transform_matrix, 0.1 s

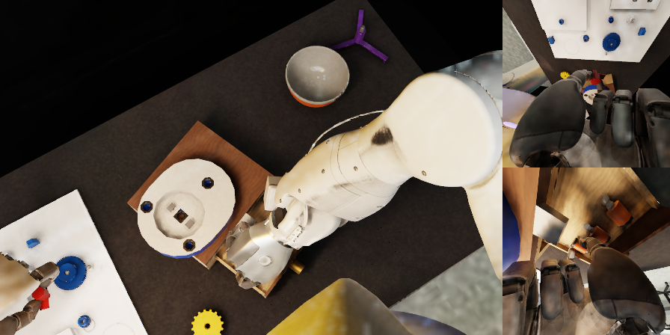R 318 -24 29, 23 12 -97, 14 -99 -9, 18, tips -41 -80 193, -38 -108 196, -22 -78 99, -2 -81 93, 16 -87 81. L 413 275 200, 0 0 -100, 71 -70 0, 15, tips -40 83 188, -40 112 194, -20 79 100, 0 81 94, 18 85 83. Camera 222 31 955, 26 -15 -95, -50 -86 0
right matrix: 0.962 0.142 0.232 0.318 0.117 -0.986 0.118 -0.024 0.245 -0.086 -0.966 0.029; gripper: 0.018; thumb: -0.041 -0.080 0.193; index: -0.038 -0.108 0.196; middle: -0.022 -0.078 0.099; ring: -0.002 -0.081 0.093; little: 0.016 -0.087 0.081
left matrix: 0.705 0.710 0.001 0.413 0.710 -0.705 0.001 0.275 0.002 0.000 -1.000 0.200; gripper: 0.015; thumb: -0.040 0.083 0.188; index: -0.040 0.112 0.194; middle: -0.020 0.079 0.100; ring: 0.000 0.081 0.094; little: 0.018 0.085 0.083

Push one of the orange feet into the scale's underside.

right matrix: 0.962 0.142 0.232 0.317 0.120 -0.987 0.108 -0.025 0.245 -0.076 -0.967 0.036; gripper: 0.000
left matrix: 0.704 0.710 0.001 0.413 0.710 -0.704 0.001 0.275 0.001 -0.001 -1.000 0.200; gripper: 0.000
